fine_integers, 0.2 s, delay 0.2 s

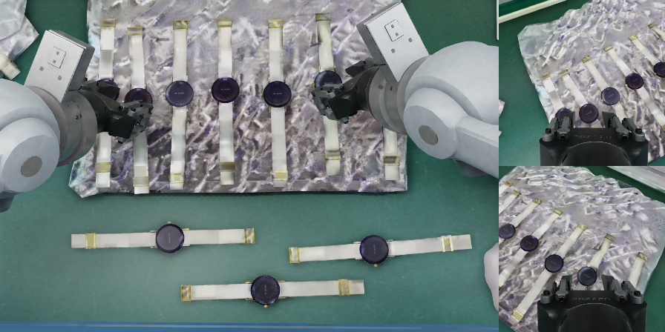R 604 -102 47, 39 26 -88, 55 -83 0, 48. L 580 142 47, 42 -21 -88, -45 -89 0, 45. Camera 309 -8 855, 23 1 -97, 1 -100 -1
60424,-10210,4666,-27936,-8459,-6960,4770,58037,14211,4727,28632,-6811,7190,4521

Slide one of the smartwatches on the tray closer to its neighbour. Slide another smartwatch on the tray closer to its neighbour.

60873,-10065,3525,-27960,-8429,-6968,4758,58324,14010,3573,28663,-6798,7197,4528
